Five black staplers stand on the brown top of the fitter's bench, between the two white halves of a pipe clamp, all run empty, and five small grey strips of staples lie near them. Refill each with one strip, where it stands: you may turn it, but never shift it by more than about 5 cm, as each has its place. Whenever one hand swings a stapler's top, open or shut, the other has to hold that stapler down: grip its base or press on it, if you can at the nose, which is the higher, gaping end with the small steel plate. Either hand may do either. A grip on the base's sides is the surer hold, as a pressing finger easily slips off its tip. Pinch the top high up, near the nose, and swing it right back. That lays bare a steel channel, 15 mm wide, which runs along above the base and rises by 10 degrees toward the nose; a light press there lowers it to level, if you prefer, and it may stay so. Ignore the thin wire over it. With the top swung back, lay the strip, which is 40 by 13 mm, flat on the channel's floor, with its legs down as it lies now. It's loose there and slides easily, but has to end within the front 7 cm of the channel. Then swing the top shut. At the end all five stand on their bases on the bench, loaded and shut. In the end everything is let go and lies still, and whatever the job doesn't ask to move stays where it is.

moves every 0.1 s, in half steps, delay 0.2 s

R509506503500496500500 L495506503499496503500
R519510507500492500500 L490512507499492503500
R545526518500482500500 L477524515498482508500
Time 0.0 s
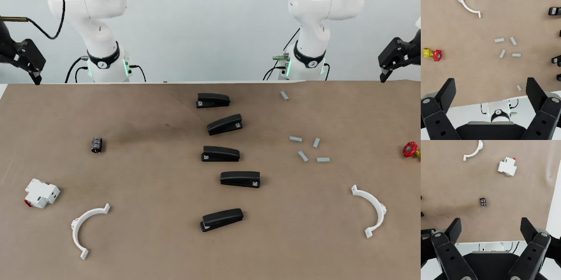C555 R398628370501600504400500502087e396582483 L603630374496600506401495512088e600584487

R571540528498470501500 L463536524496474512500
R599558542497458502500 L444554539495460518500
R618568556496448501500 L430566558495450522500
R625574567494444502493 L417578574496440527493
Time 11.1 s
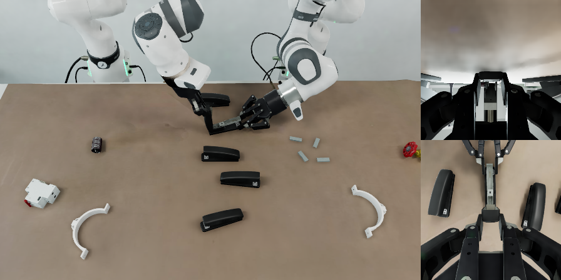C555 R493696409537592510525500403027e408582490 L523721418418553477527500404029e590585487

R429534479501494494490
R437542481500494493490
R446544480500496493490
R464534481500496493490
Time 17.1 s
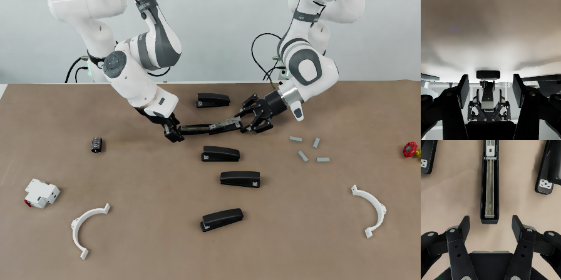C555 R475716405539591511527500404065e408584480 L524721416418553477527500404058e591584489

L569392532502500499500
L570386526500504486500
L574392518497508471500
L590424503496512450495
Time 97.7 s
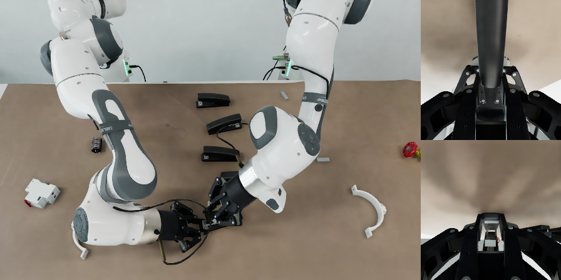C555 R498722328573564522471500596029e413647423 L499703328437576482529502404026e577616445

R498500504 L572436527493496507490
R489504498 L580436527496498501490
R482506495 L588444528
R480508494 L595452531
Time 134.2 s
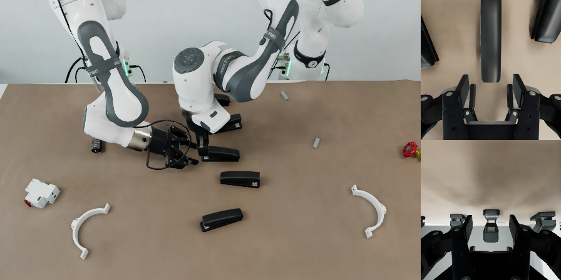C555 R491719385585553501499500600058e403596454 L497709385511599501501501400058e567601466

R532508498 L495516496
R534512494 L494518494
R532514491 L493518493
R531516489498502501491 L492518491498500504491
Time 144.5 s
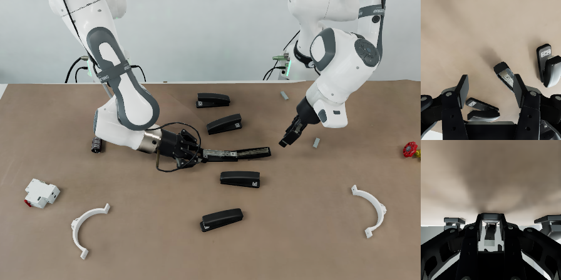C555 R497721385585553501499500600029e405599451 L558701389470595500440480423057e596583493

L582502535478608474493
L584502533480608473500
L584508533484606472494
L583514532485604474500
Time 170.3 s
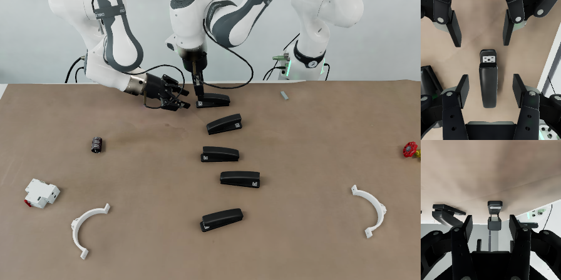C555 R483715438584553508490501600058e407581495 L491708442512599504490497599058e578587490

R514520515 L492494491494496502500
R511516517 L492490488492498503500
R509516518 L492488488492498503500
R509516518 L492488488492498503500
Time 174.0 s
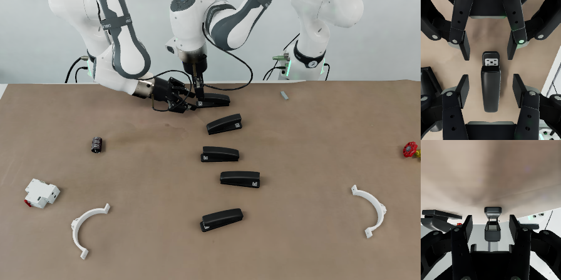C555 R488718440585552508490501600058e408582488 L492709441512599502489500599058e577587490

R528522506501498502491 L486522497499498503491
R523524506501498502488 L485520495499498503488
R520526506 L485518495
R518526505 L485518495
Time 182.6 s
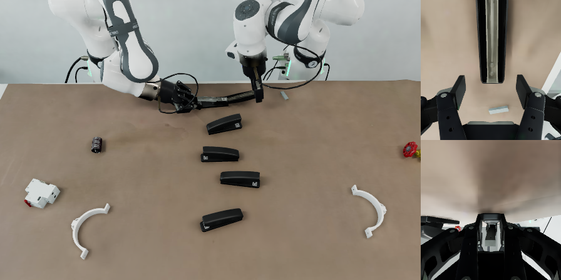C555 R492721441584553509489500599029e409583483 L542715446521598503489500599066e596582516

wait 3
L500486500
L500472500
L504440502503506501500
L507410503505510504500
L523404509517532511495
L535410520528550520495
L544438534537568531491
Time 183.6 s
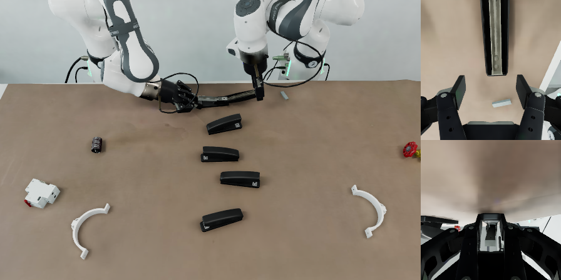C555 R492721441584553509489500599029e409583483 L544708445522598502496498600066e599583520

L548464540540578539500
L550488546540584543492
L550502551538586547495
L547512553535584549492
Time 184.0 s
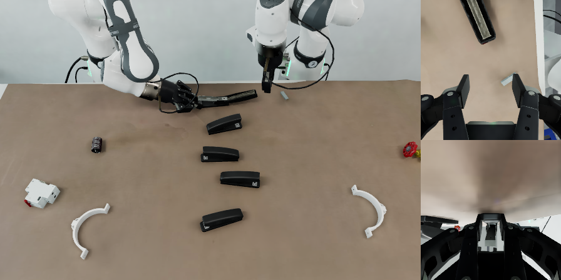C555 R492721441584553509489500599029e409583483 L551701445513599511530485594057e607584525

L542516554531582551500
L536524551527574549494
L530530550525568548500
L522540545518554543500
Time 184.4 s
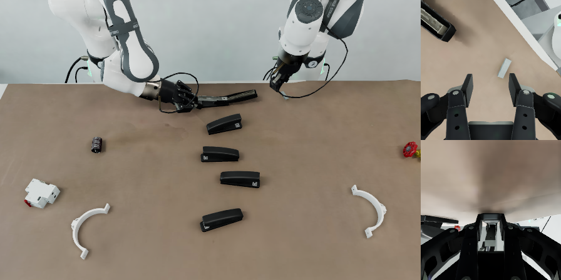C555 R492721441584553509489500599029e409583483 L563705448499597526575484564049e615585524

L516548540515544538500
L506552532511530528500
L498554523509520521500
L494546516507512514500
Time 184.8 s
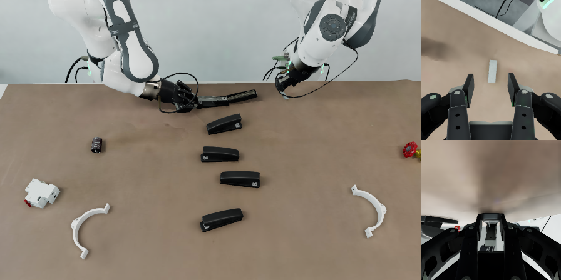C555 R492721441584553509489500599029e409583483 L569711452490593534591495541046e619585522

L490538511507506510500
L486524507507502507500
L483514507506500506500
L480506506506498506500
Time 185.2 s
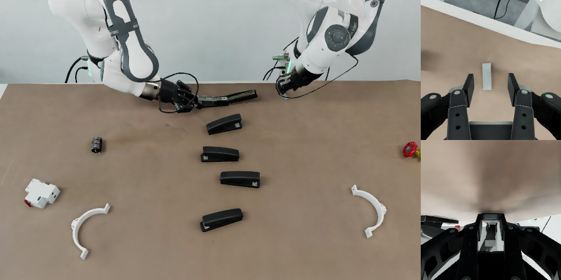C555 R492721441584553509489500599029e409583483 L571717454488593536594499535046e619585519

L480502506506496506500
L482502505506496506500
L482502505506496506500
L485502503505496504500
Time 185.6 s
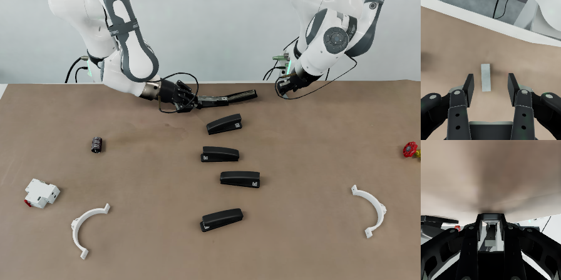C555 R492721441584553509489500599029e409583483 L570717454488592536594499534046e618584517

L490502499
L496500498
L499498496
L499496496
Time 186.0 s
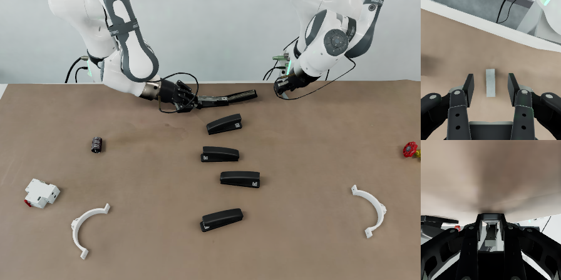C555 R492721441584553509489500599029e409583483 L568718455486591538593500536046e618584516

L499496496
hold
hold
hold
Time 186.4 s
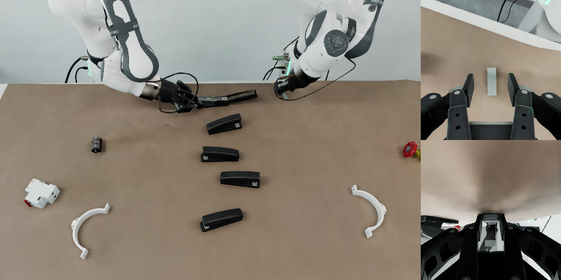C555 R492721441584553509489500599029e409583483 L568718454485591538593500536046e618584516

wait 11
L500506500
L500512500
L500516500
L499518498
L499520496
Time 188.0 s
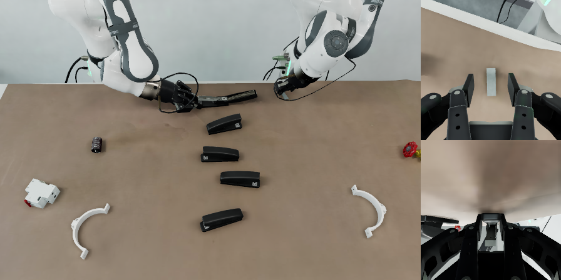C555 R492721441584553509489500599029e409583483 L568718455486591539593499536046e617584515

L498520494
L498522494
L498522494
L498522494
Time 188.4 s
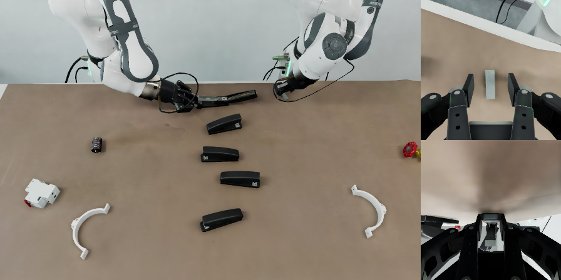C555 R492721441584553509489500599029e409583483 L568720455486591540593498535046e616584514

L498522494
L498522494
L499524496
L499524496
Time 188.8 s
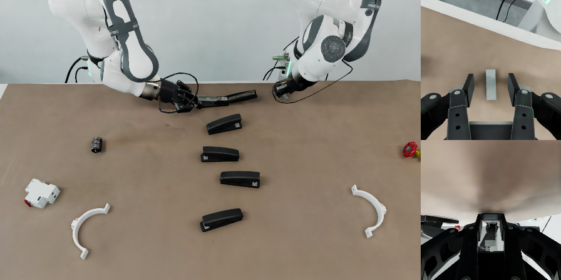C555 R492721441584553509489500599029e409583483 L568722455487591540594498535046e615583511

L499524496
L501524497e503500483
L500500500500500500500
hold
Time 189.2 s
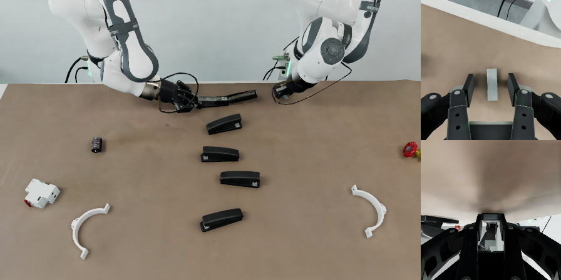C555 R492721441584553509489500599029e409583483 L568723455486591540593499535046e614583510

L503498501
L504498499
L506498498
L508498497e495500508
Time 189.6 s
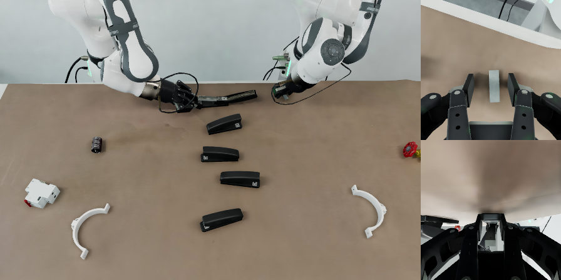C555 R492721441584553509489500599029e409583483 L567723455485590540594500535046e615583509

L508496497
L508496497e512502507
L508496497499498498460e512502507
L508496497499498498460
L503496501500498500460
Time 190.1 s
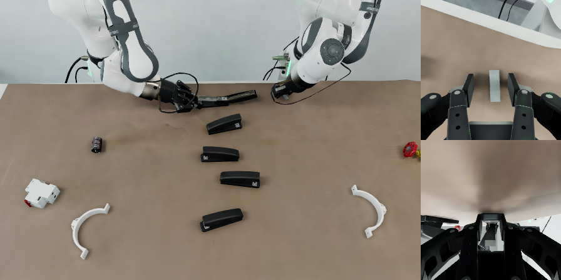C555 R492721441584553509489500599029e409583483 L567723455486590540594499535045e615583509

L502498503500500500472
L502500506500500500487
L501500504500500500489
L499500506498500501489
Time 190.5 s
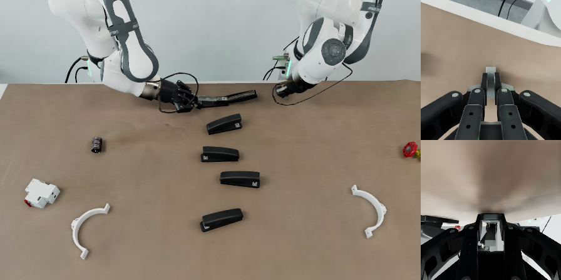C555 R492721441584553509489500599029e409583483 L568722454486590540594499535011e615583509

L498500504498500501489
L496500505
L496500505
L496500505
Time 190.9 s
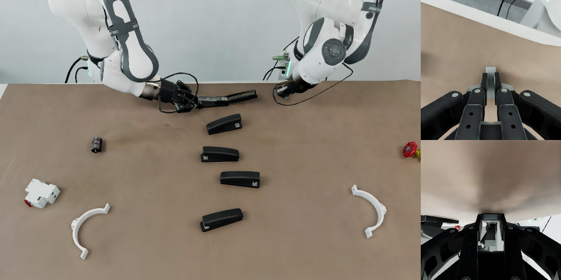C555 R492721441584553509489500599029e409583483 L568722454486591540594498535011e615583509

L498500504
L496488501
L492476498
L482446495497496499490
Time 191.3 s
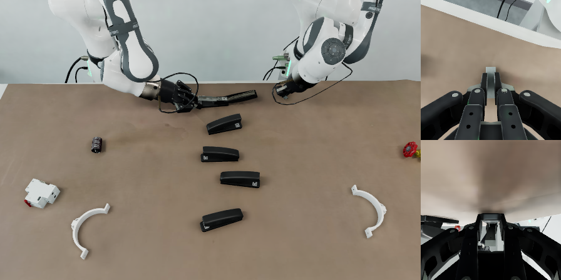C555 R492721441584553509489500599029e409583483 L568722455486590540594499535011e617583511

L472418494499494498490
L446396487496482498490
L429386479493472497490
L401406474492454498490
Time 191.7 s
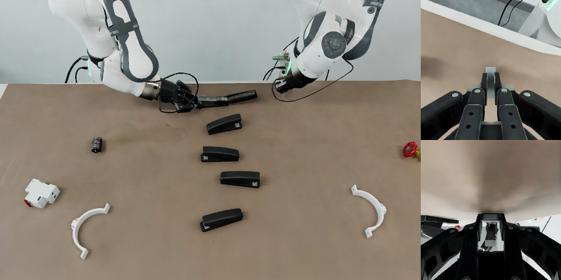C555 R492721441584553509489500599029e409583483 L565714455485591539592499539011e620585516

L378428475493440500490
L358458476495428503490
L346480469495420503490
L342494467497416507490
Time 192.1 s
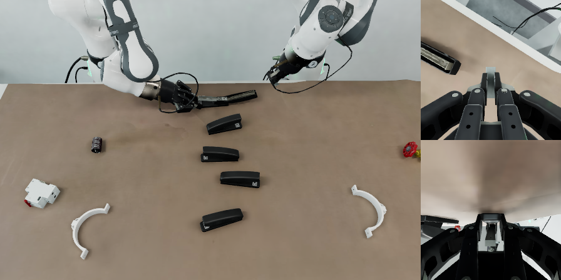C555 R492721441584553509489500599029e409583483 L550701452476593528578501563011e624587523

L343506469501416509490
L352514468505418511490
L359520468508422512490
L369524468510428512490
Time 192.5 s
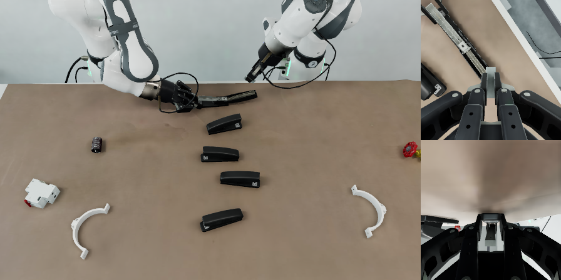C555 R492721441584553509489500599029e409583483 L527697448461591512543506590011e621586521

L377524468513434513490
L387524469513444513490
L395524468512450511490
L409534471510460508490
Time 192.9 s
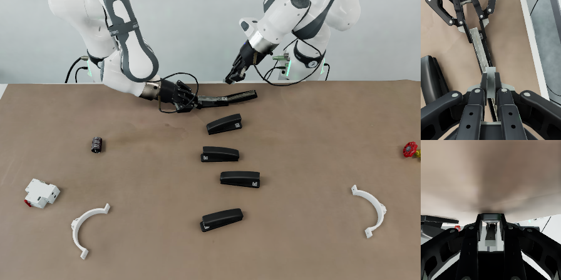C555 R492721441584553509489500599029e409583483 L513697446452588502512505599011e615584516

L421546475509468506490
L442562481507478503490
L459572481503488501490
L474574481
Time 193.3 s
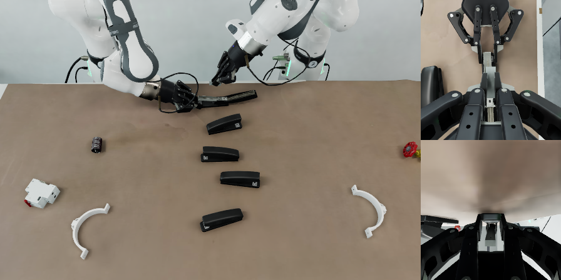C555 R492721441584553509489500599029e409583483 L502698443446584495491500600011e608582510

L481568479
L484558479497500495490
L484548482497502495490
L485544484497502495490
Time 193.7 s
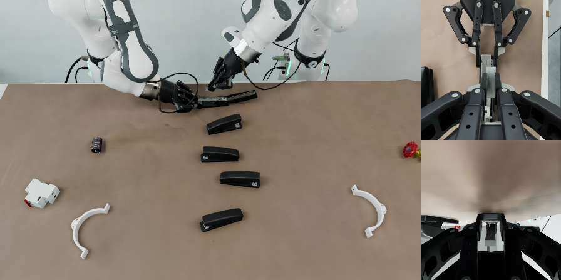C555 R492721441584553509489500599029e409583483 L500706443445583495487497599011e600582505

L485540484
L487536484
L487534484497500495490
L487532484497500495490
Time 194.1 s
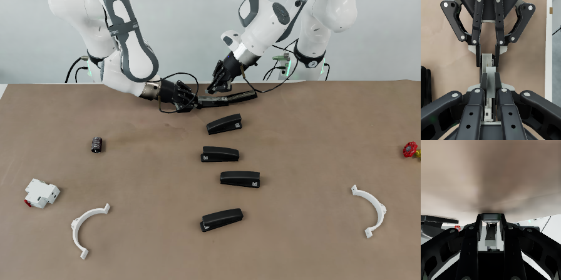C555 R492721441584553509489500599029e409583483 L500708443445583495487497599011e598582503

L486530485497502495490
L487530487497502495490
L487528487497502495490
L490530488
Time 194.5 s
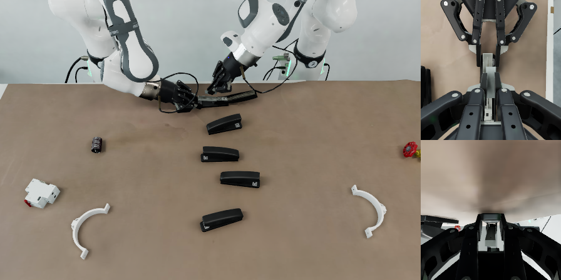C555 R492721441584553509489500599029e409583483 L500708443445584495487497599011e597582503

L495530492
L501526497
L503518501
L504508502
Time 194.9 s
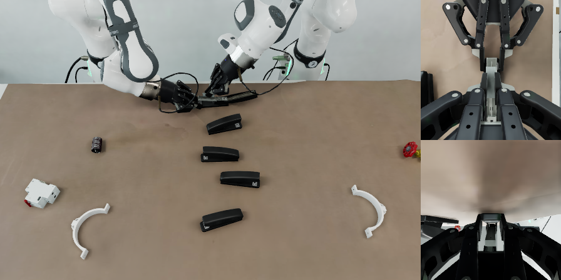C555 R492721441584553509489500599029e409583483 L498710441446584494488499599011e594582501

L502498503
L503492505
L503492505
L503492505
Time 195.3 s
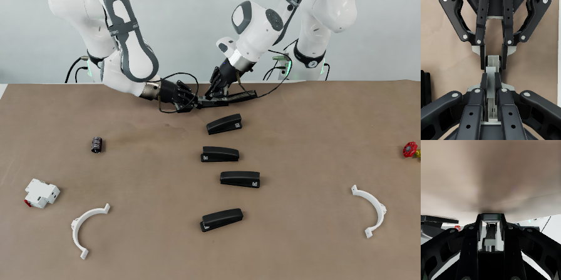C555 R492721441584553509489500599029e409583483 L498712441448585494488499599011e591582500

L503492505
L503492505
L503492505
L505494504
L505496504
L508500505
L508502505
L505502504
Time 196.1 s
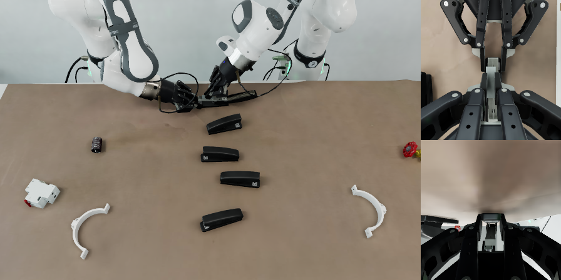C555 R492721441584553509489500599029e409583483 L497711441447585494488499599011e592582500

L504502502
hold
hold
hold
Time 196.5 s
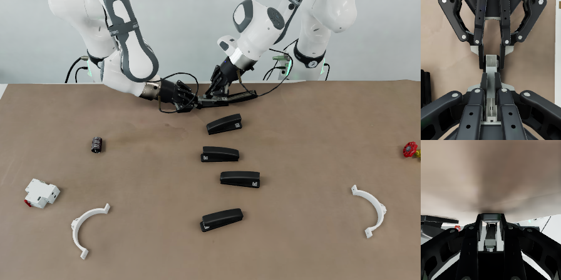C555 R492721441584553509489500599029e409583483 L498711441447585494488499599011e592582501

hold
hold
L497500499
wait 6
L499500498500500500520
L499500498500500500520
L499500498500500500520
L499500498500500500509
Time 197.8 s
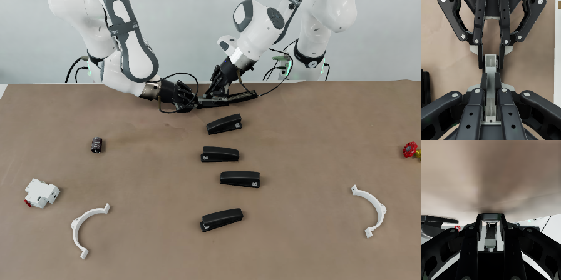C555 R492721441584553509489500599029e409583483 L498711442447585494488499599022e592582501

hold
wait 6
L500488500
L500474500
L510456501499500496506
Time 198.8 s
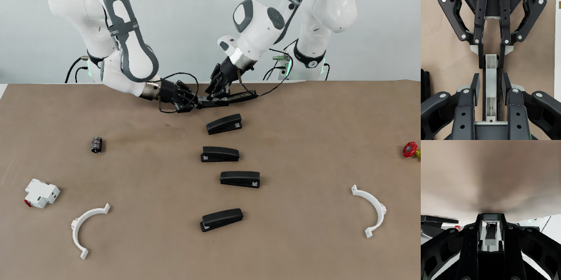C555 R492721441584553509489500599029e409583483 L498711441447585494488499599031e593582501

L522442505501500490506
L554450513503502479511
L582462523506502470506
L617482526508500454512
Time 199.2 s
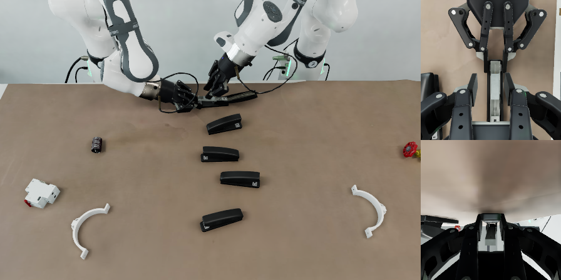C555 R492721441584553509489500599029e409583483 L497706440450587494487500599037e596582504

L640494528508500442508
L653502526507500433515
L656504527507500431508
L644508523507500433514
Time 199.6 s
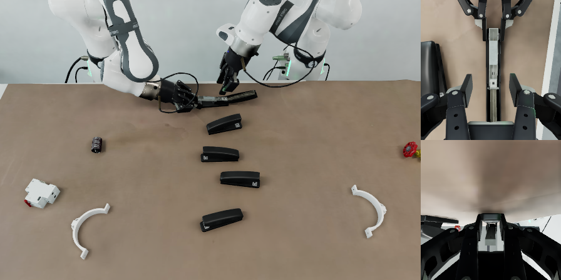C555 R492721441584553509489500599029e409583483 L514703442476597498488499599050e602582514

L629510518507500438506
L601528513505500449508
L579546508504500459500
L551560505503502472500
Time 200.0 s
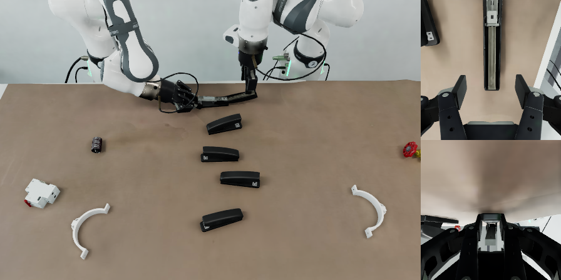C555 R492721441584553509489500599029e409583483 L533705445505600501487500599064e603583521

L532570505506502480500
L520566506506502487500
L511556502505502492500
L504540499
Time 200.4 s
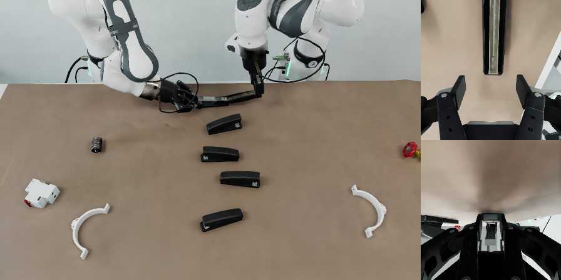C555 R492721441584553509489500599029e409583483 L541710446519598502486501599066e599582518

L503526498
L503516498
L502512496
L501510497
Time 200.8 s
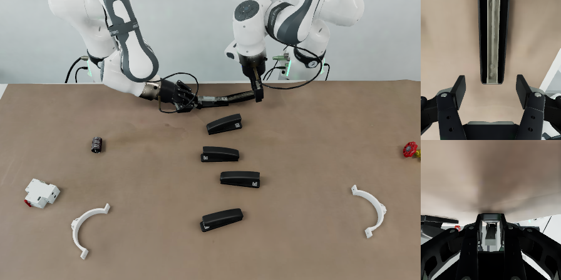C555 R492721441584553509489500599029e409583483 L542715447521598504486499599066e596582514

L502510499
L501510502
L501508502
L501504502
